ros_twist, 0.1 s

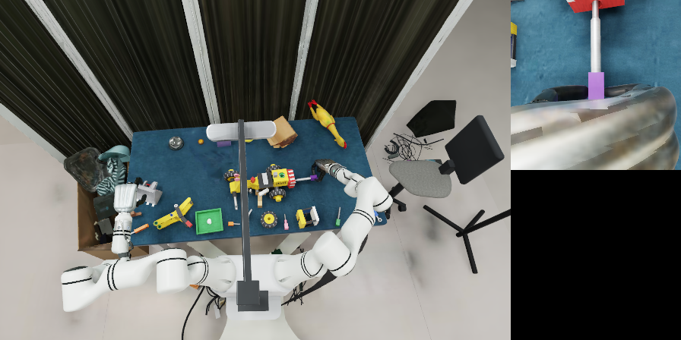R 459 -318 30, -27 50 -82, 96 10 -25, 17, tips -5 93 118, -20 110 146, -18 82 83, -33 77 73, -53 77 67. L 355 431 241, 58 -34 -74, 81 12 58, 42, tips -4 87 142, 13 125 161, 19 77 104, 39 77 99, 54 76 80. Camera -154 7 1356, 45 -3 -89, -6 -100 0

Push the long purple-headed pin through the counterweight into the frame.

right_twist: {linear: {x: 0.000, y: 0.031, z: 0.003}, angular: {x: 0.00, y: 0.00, z: 0.00}}
right_gripper: {position: 0.000}
right_thumb: {thumb_x: 0.000, thumb_y: 0.000, thumb_z: 0.000}
right_index: {index_x: 0.000, index_y: 0.000, index_z: 0.000}
right_middle: {middle_x: 0.000, middle_y: 0.000, middle_z: 0.000}
right_ring: {ring_x: 0.000, ring_y: 0.000, ring_z: 0.000}
right_little: {little_x: 0.000, little_y: 0.000, little_z: 0.000}
left_twist: {linear: {x: 0.000, y: 0.000, z: 0.000}, angular: {x: 0.00, y: 0.00, z: 0.00}}
left_gripper: {position: 0.050}
left_thumb: {thumb_x: 0.000, thumb_y: 0.000, thumb_z: 0.000}
left_index: {index_x: 0.000, index_y: 0.000, index_z: 0.000}
left_middle: {middle_x: 0.000, middle_y: 0.000, middle_z: 0.000}
left_ring: {ring_x: 0.000, ring_y: 0.000, ring_z: 0.000}
left_little: {little_x: 0.000, little_y: 0.000, little_z: 0.000}
